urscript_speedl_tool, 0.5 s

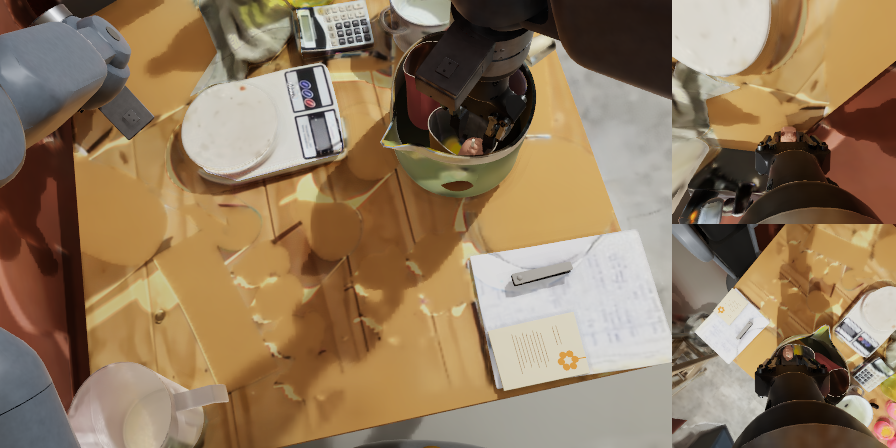R 70 740 357, -1 100 -3, -80 1 60, 32. L -465 834 523, -39 82 42, -72 0 -69, 36. Camera 856, -12 94 33, 99 13 0

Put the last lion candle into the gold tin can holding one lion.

speedl(in_tool([0.018, 0.031, -0.143, -0.54, 0.13, -0.16]), a=5) # right
rq_move(181) # right
speedl(in_tool([0.028, -0.062, -0.188, 0.56, -0.03, 0.81]), a=5) # left
rq_move(193) # left
